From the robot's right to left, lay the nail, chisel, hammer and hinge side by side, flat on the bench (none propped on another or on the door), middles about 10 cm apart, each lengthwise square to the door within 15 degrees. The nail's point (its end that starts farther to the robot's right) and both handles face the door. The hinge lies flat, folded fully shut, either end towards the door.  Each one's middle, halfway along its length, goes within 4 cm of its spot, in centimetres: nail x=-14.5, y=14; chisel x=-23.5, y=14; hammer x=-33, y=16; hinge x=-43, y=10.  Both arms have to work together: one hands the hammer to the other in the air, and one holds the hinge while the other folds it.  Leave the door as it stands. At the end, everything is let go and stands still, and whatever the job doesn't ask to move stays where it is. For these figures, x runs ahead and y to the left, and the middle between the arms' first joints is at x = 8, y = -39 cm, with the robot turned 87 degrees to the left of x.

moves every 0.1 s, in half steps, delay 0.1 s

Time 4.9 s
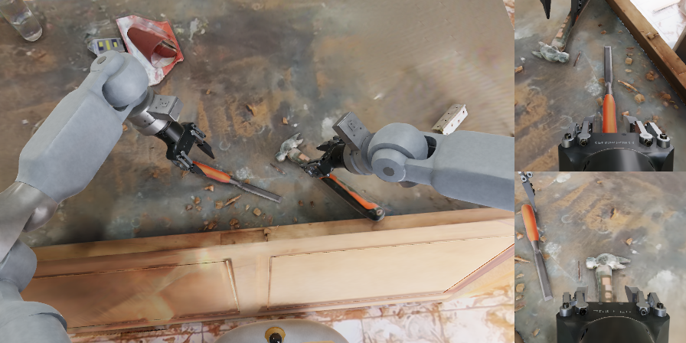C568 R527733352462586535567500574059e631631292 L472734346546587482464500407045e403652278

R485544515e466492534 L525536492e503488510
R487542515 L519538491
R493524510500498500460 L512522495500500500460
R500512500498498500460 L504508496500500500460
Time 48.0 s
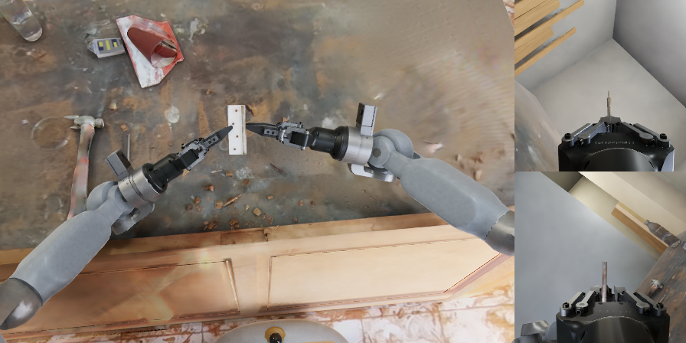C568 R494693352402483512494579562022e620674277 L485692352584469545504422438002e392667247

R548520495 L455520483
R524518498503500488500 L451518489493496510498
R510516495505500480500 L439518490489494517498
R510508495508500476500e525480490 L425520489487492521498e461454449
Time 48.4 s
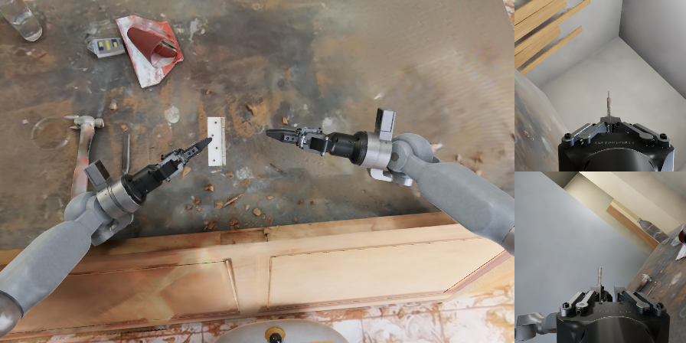C568 R503698351401489513499578562022e625672274 L474697348584475548510420441002e388663243

R504504494505498484500 L455510489491494511498e477474462
R504502496503498486500 L457508489491494511498
R504516494503498480500 L443512490489494515498
R506514496507498478500 L427516489489492519498
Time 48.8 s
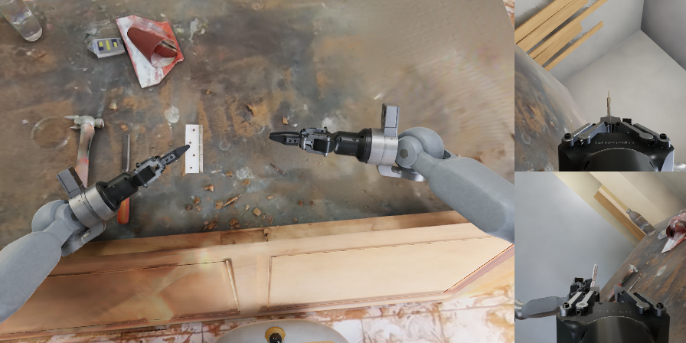C568 R505701351401505512512575565022e629668273 L460701346584491554524417449002e381654235

R502508494505498486500 L452512493491494513498
R500508494503500486500 L455512491491496511498
R502518494505500480500 L443516488489494515498
R503514492507498478500 L427520489487492521498
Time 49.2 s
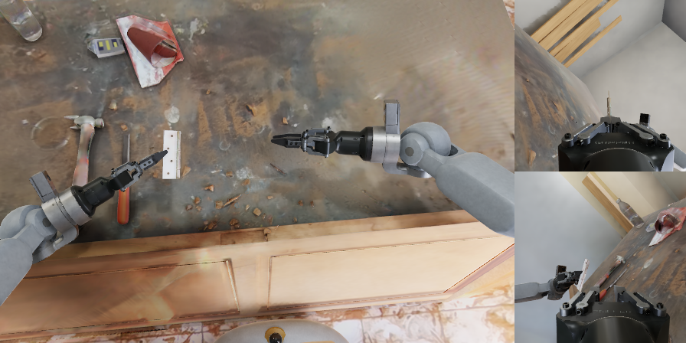C568 R506705350402515513520571567022e631665273 L451704344582502557533417455002e378646230

R500508494503498484500 L453512491491496513498
R500508494503498486500 L455510491491496511498e494478478
R502516494505498480500 L441516488489494515498e492470473
R504516494505498478500 L423516489489492521498
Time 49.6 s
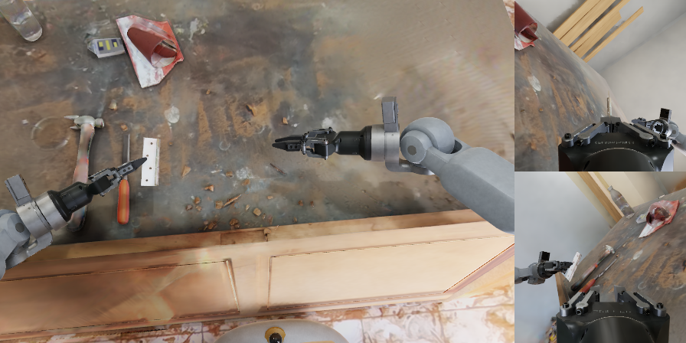C568 R507709350406530513531565570022e633662274 L437708341578518560546419465002e375638225

R500506496505498486500 L452510493491494513498
R500510496505498486500 L454510493491494513498
R502518494505498480500 L443514490489494515498
R502516494505498478500e507472515 L425516489489494519498
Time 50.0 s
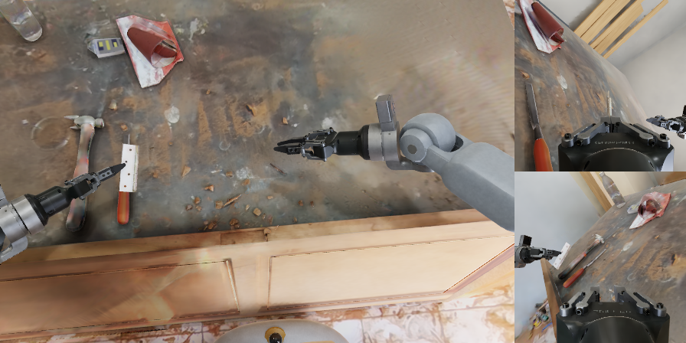C568 R508713349410542514538558572022e635659275 L426711339573531561556422473002e374632222

R500506494503498486500e507472515 L448510494493494514498
R502508494503498486500 L448510494493494514498
R504516494505500480500 L439514490489494517498
R503516492505498478500 L424516491487492521498
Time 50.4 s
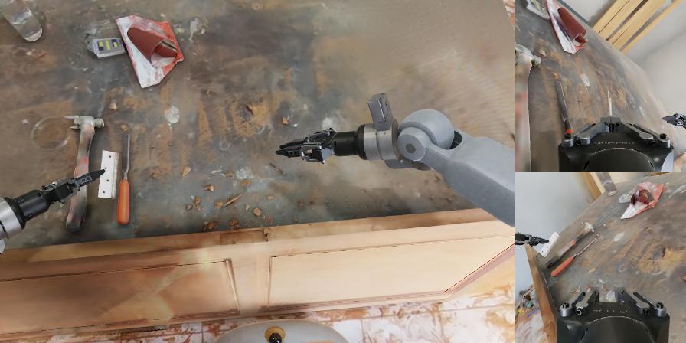C568 R509716349415551515544552573022e635655277 L416714337567542561565426480002e373627220

R499508492503498486500e501474516 L446508496493494514498
R498508496505498486500e501470520 L448508494493494512498
R502514496505498482500 L437514490489494517498
R502516494505498480500 L420514491489492521498
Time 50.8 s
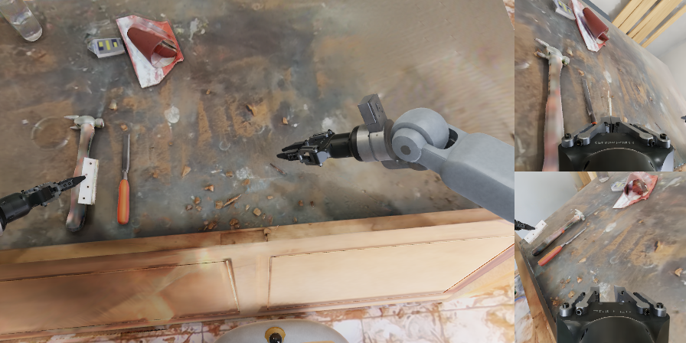C568 R510719349423561517550543575022e635652279 L404718335559554560573433488002e373623218

R498510494505498486500 L446506498493494514498
R497508492503498486500e494470524 L448510494493494514498
R500514494503498482500e492464530 L436512492491494517498
R498514494505496478500 L423512489489492521498
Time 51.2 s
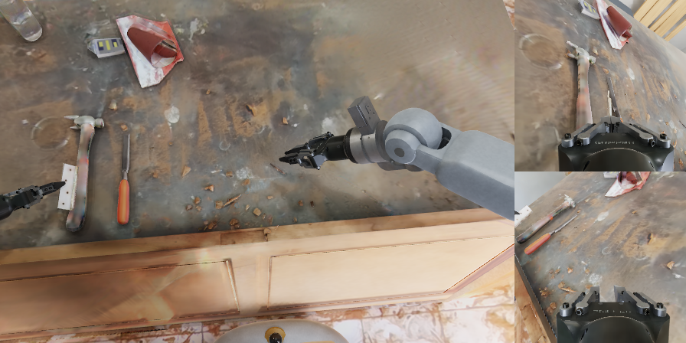C568 R512723348431570519555535576022e635649282 L392721333550564558581441495002e373621217

R497510492503498486500 L444506496493494514498
R495510492505498486500 L448512494491494513498
R503520492505498478500e484468533 L438524492489492519498
R497516490503496480500e481460539 L442522496491492517498
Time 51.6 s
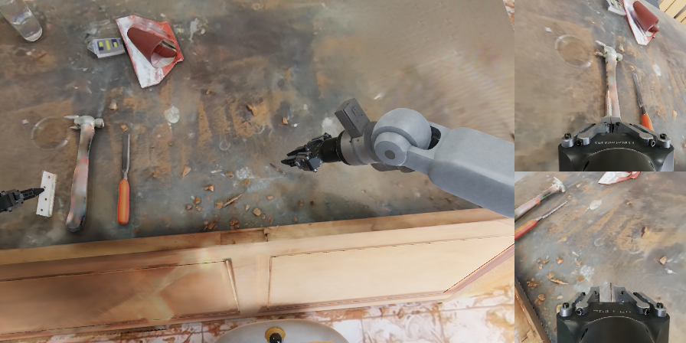C568 R513726348441578521559524577022e632646286 L380725330539574555588452504002e373620216

R500510494505496482500 L468530498495496508498
R502512494505498484500 L486536503
R497510492503498486500e482474527 L494538500
R494508494501498490500e480464529 L490532497
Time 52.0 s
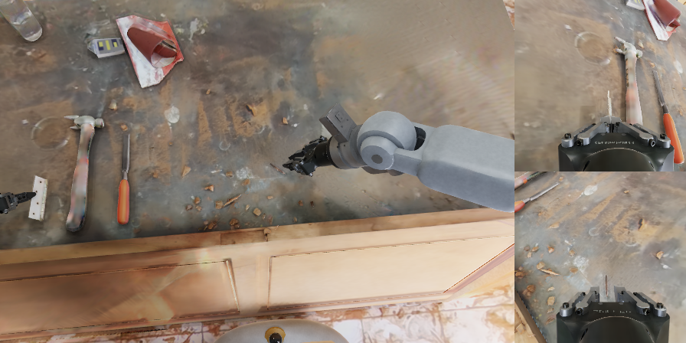C568 R514730347452585523561514578022e629641292 L374732330533578553590457507002e373623218

R498504498503498492500 L490524499
R500506498503500492500 L494520500
R496502494e487470519 L496512500
R494502494500498494500e482460525 L496510500
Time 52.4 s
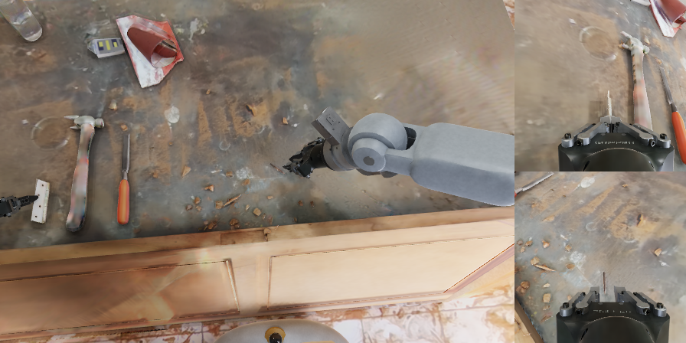C568 R514731347456586524562510578022e626636296 L373736330533578553590457507002e373625219

R502506498503498488500 L498512500
R500510496503498488500 L500514500
R501512492503498488500e472470526 L500514498
R500510494503498488500e468460530 L498512500
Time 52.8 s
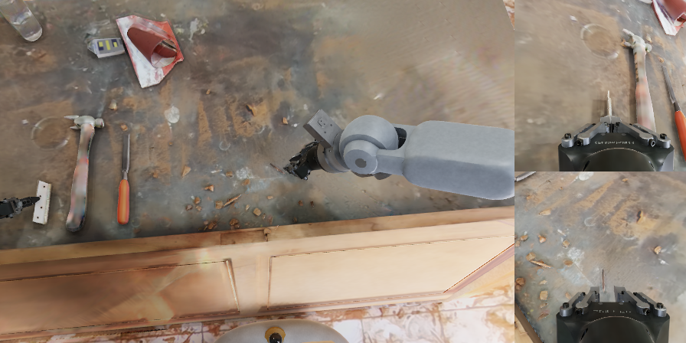C568 R515733347462589526562504578022e623632299 L373737330533578553590457507002e373626220

R500504498503496490500 L498510500
L498508498500500500540
L498506498498500502540
L498504498498500502540
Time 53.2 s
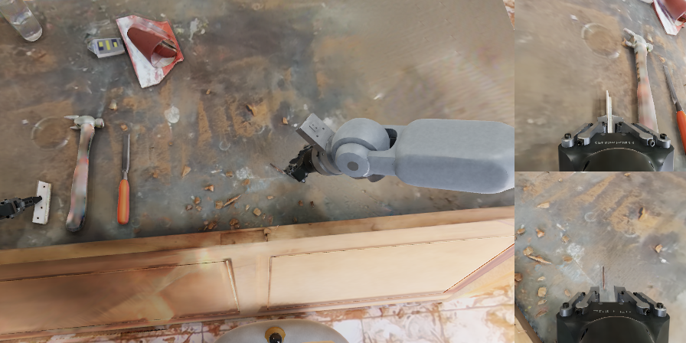C568 R515734346466590526561500579022e619628303 L373739330533578553590457507028e373627220

L502500500500500500535
L502500502500500500522
L500500500500500500512
hold
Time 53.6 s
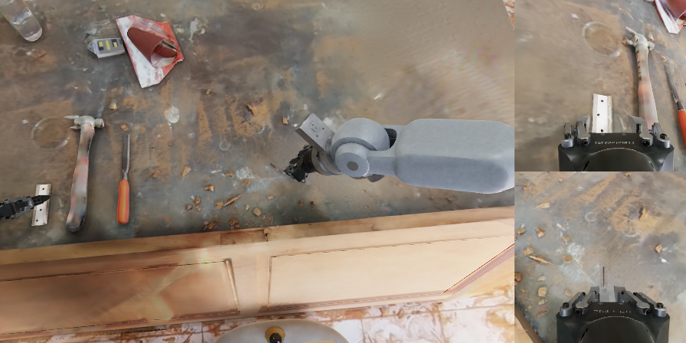C568 R515734346466590526561500579022e619628303 L373739330533578553590457507062e373627220

hold
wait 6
R490520503 L496470500
R481536507 L492444499
R481544507 L488432503
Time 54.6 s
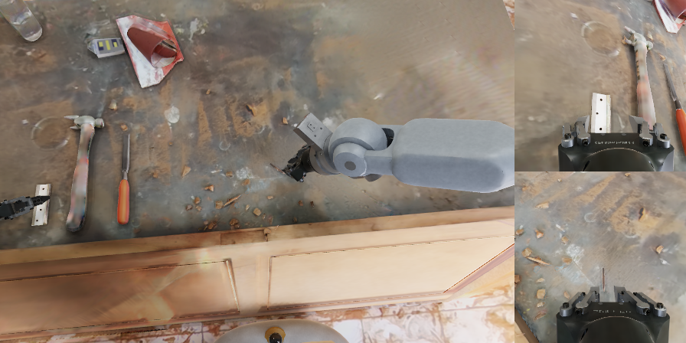C568 R514736347466590526561500579022e617628304 L372736329533579552590458507063e373626219

R490526503e468478522 L496462502
R494518504e468464522 L500470500
R497512508 L500466500
R498514506 L496462504
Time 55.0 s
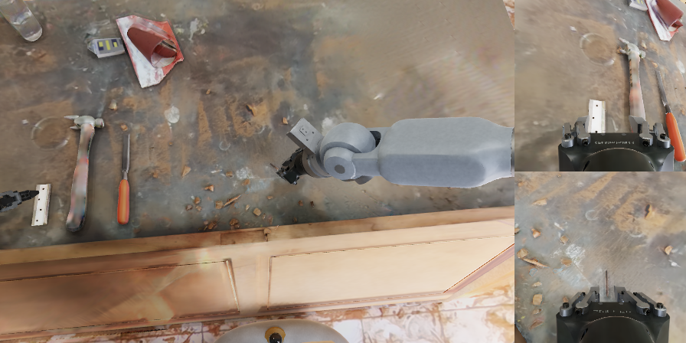C568 R511741348466590526561500579022e612626308 L371728329533579553590458507063e373621217

R496512502e479482513 L498470502
R496510500e477474514 L500478500
R500506504 L498480502
R498506504 L500484502
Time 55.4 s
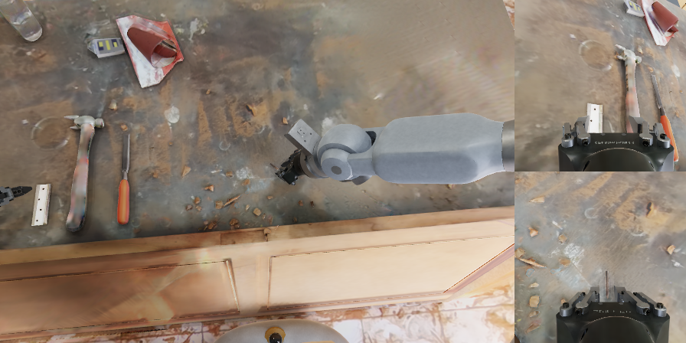C568 R511744349467591526561500579022e608623310 L370722329532578553590458507063e373618215

R496506502 L500484500
R496508500e481482509 L498484500
R496508498e477478510 L498484502
R502508498 L500488502
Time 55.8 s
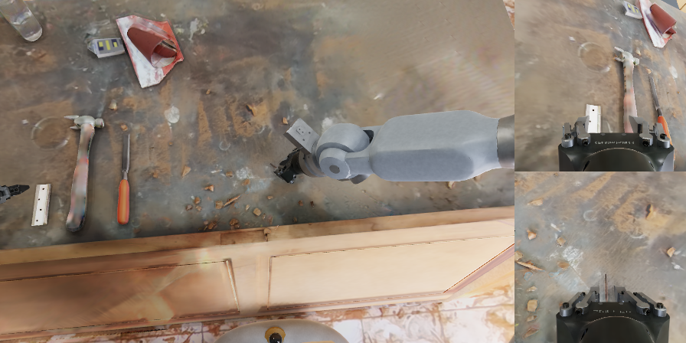C568 R510744349466590527562500579022e606622311 L370720329533578553590458507063e373617215

R504510496 L500494500
R504512496
R504512496498500498478e490494505
R504512494498500498478e490494503
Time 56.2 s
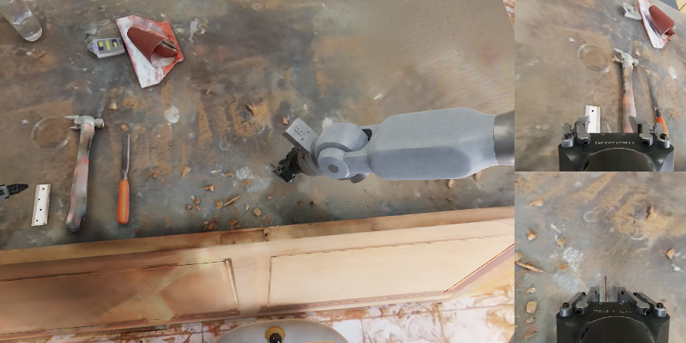C568 R509744350466590526561500579013e604620311 L370719329533578553590458507063e373617215

R508510497498500498487
R508508497
R508508497
R508508497
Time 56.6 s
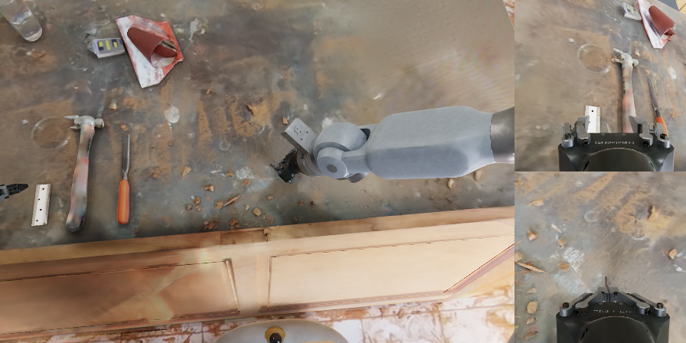C568 R509744350466590526561500579003e603619312 L370719329533578553590458507063e373617215

R508508495
R508508497
R508508497
R508508495
R508508495
R508508497
R508508497
R508508495
R508508497
R508508497
R508508495
R508508495
R508508497
R508468497
R508428495
R498438500
R492476499
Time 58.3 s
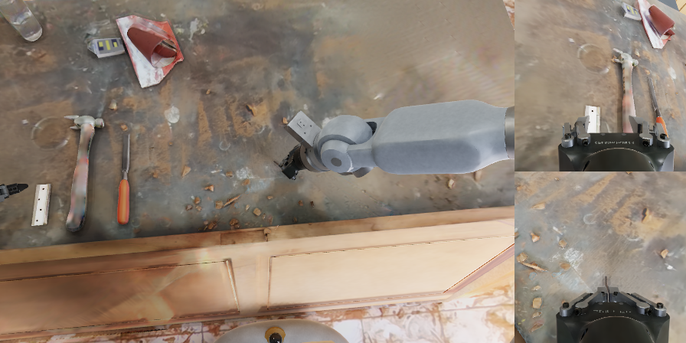C568 R510735350467591526562500579003e605615311 L370719329533578553590457507063e373617215

R498502494
R500502494
R500502494
R500502494
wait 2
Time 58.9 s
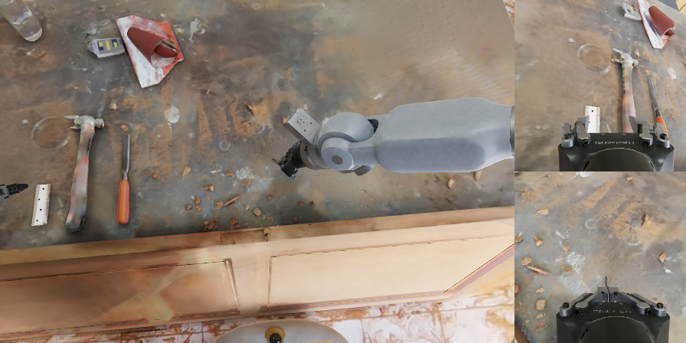C568 R510735349467591526561500579003e606614311 L370719329533578553590457507063e373617215

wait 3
R468498500497510508498
R438496498493520516498
R442496498493514514498
R446496502493516514498
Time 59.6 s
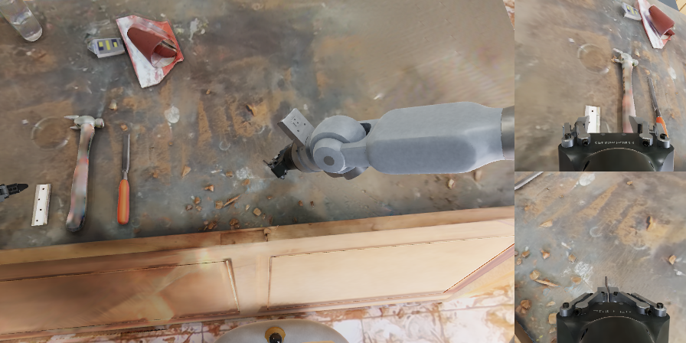C568 R503735348463589525567507574003e604617311 L370719329533578553590457507063e373617215

R435494506493522516498
R444496500493516514498
R442496500493516514498
R433494505493522516498
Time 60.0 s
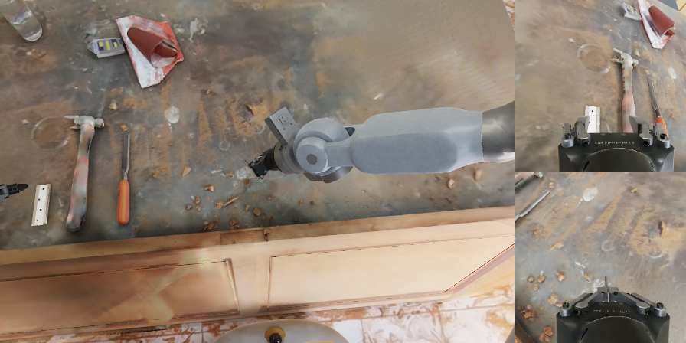C568 R492735348458587526575518564003e600622313 L370719329533578553590457507063e373617215

R442494500493516514498
R444496500493518514498e484544501
R435496506493524516498e480556501
R442496496493516514498
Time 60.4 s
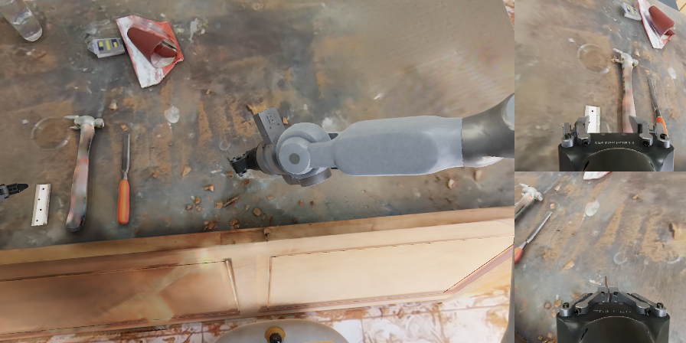C568 R480734348453584528581528551003e596629314 L370719329533578553590457507063e373617215

R444496498493516514498
R434494503491522517498
R444496498493516514498
R446496500493518514498e476550492
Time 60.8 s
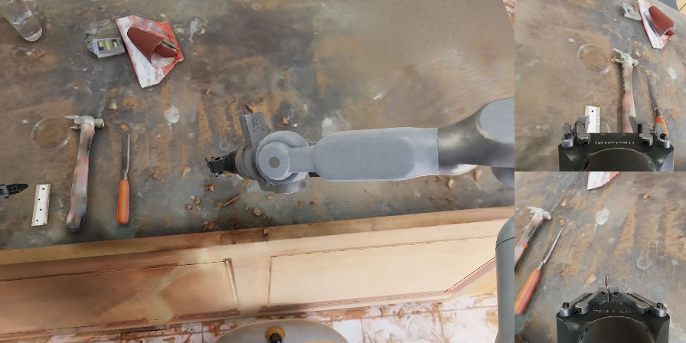C568 R467733347447580530583541538003e590639314 L370719329533578553590457507063e373617215

R436494504491522515498e471564490
R442498496491516513498
R442496498493518516498
R436496504491524517498
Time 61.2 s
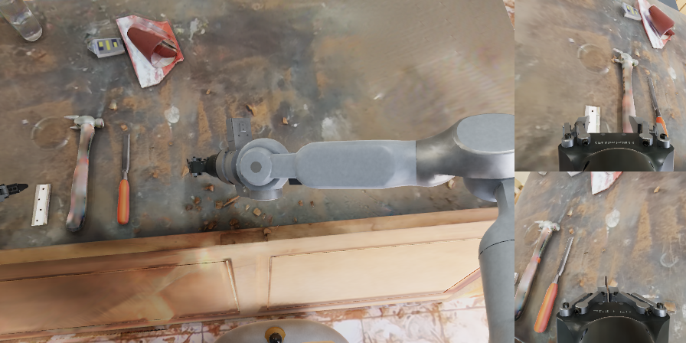C568 R456732348444575534583551523003e584649312 L370719329533578553590457507063e373617215

R446498496491516513498
R452506501493516512498e469550482
R454510505493520514498e467558478
R460512493493512510498
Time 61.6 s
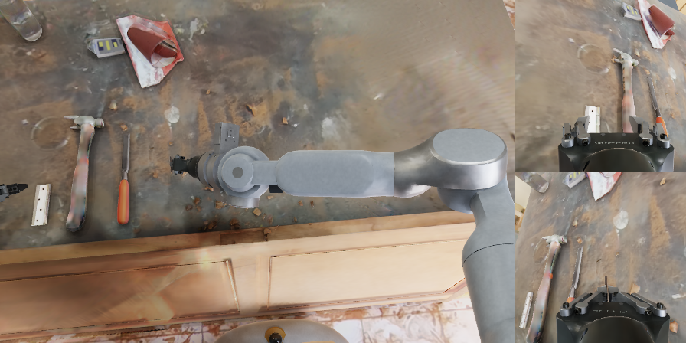C568 R445733347441572537579560509003e579656310 L370719329533578553590457507063e373617215

R482518501498504504498
R491524507
R498530506
R498524502e493524487
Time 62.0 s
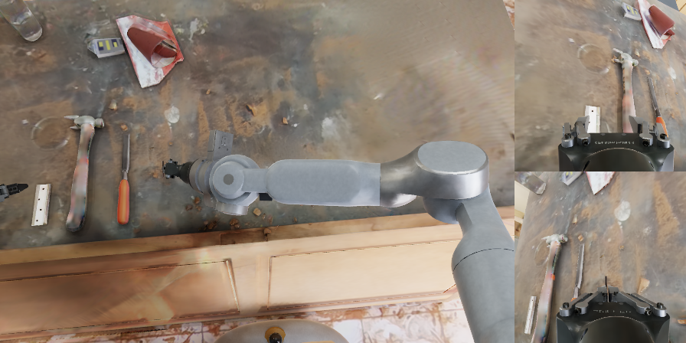C568 R443737347440571537578562507003e575662308 L370719329533578553590457507063e373617215

R498518504e495524488
R496516502
R496508504
R498506502
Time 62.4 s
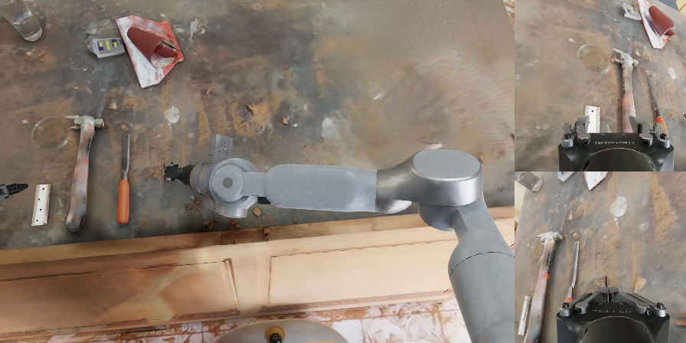C568 R442740347441571537578562507003e575665306 L370719329533578553590457507063e373617215

R498510502
R498514502
R500512502
R500506502500500500514e499512492
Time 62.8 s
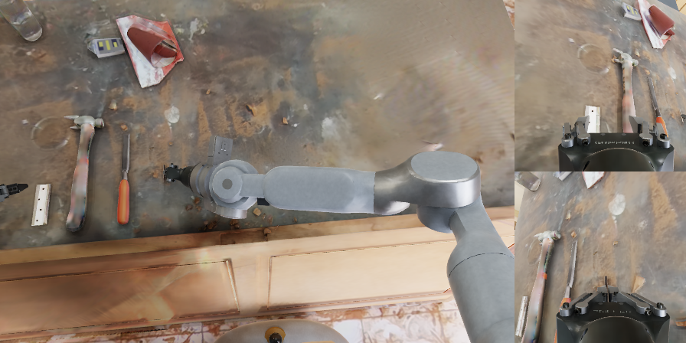C568 R442742347440571537578562507003e574665306 L370719329533578553590457507063e373617215

R498502502500500500510e498510494
R500500502500502500507
R502500504
hold
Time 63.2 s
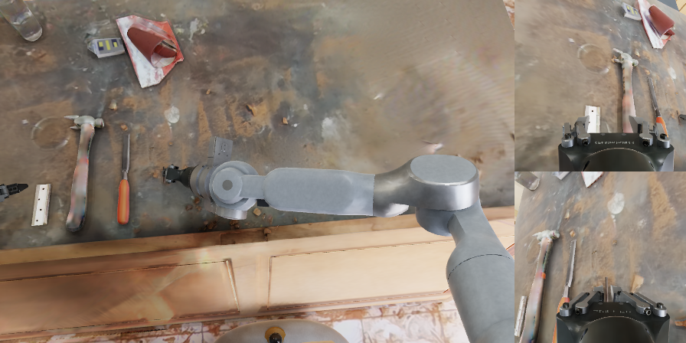C568 R442743347441571537578562507012e575666305 L370719329533578553590457507063e373617215

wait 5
R525468484
R552436468
R555424464
R544432465e563490494
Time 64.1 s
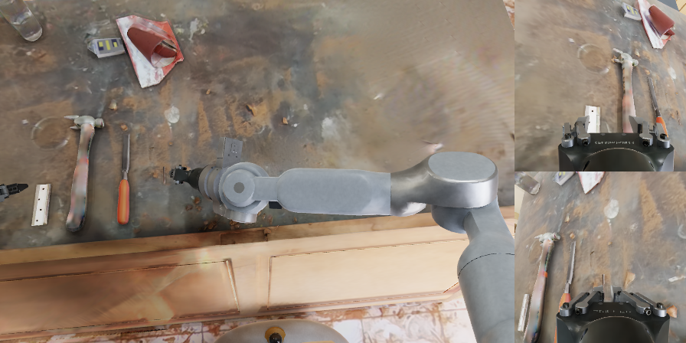C568 R449736344441572538579561506012e581665305 L370719329533578553590457507063e373617215

R530452472e545498491
R522464477
R511482485
R504492496
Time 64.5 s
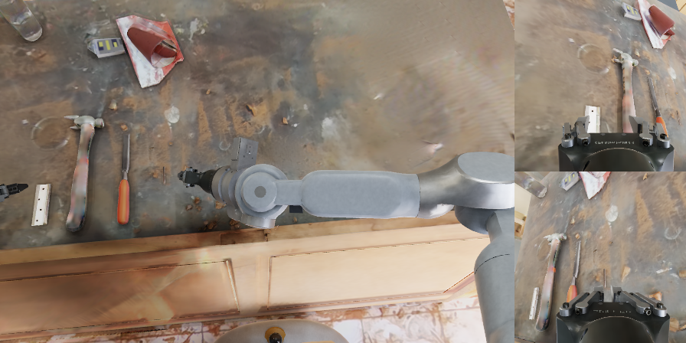C568 R455727339441571538578562507012e590663304 L370719329533578553590457507063e373617215

hold
hold
hold
hold
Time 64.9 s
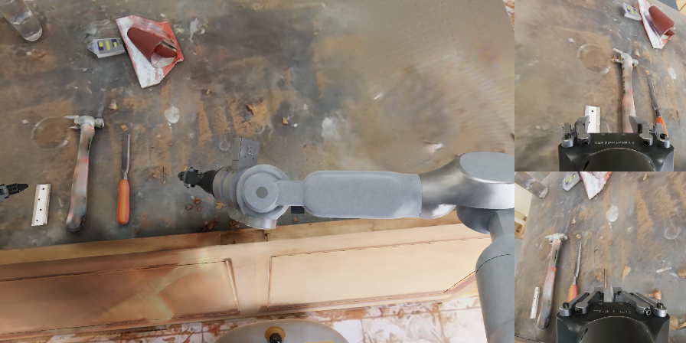C568 R455727339441571538578562507012e590663304 L370719329533578553590457507063e373617215

hold
hold
hold
hold
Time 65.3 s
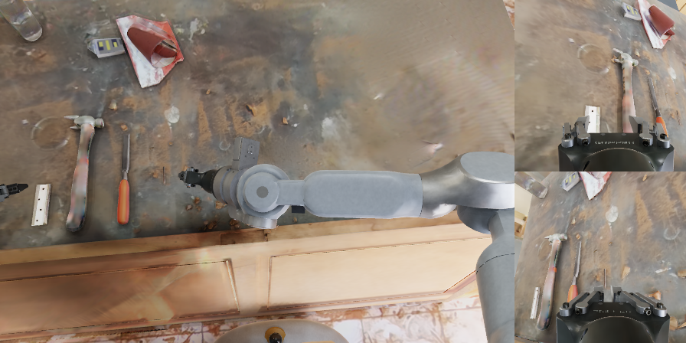C568 R456726339441571538578562507012e590663304 L370719329533578553590457507063e373617215

hold
hold
hold
hold
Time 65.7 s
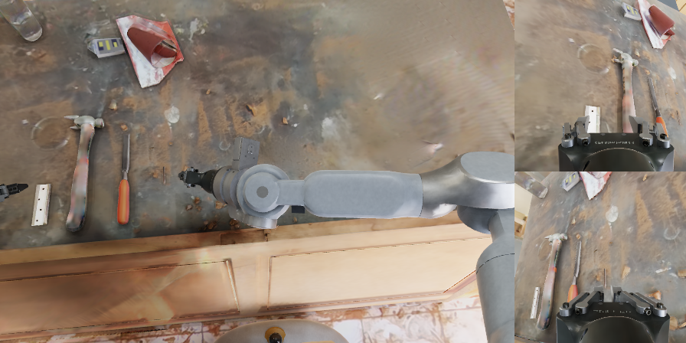C568 R455726339441571538578562507012e591663304 L370719329533578553590457507063e373617215

done
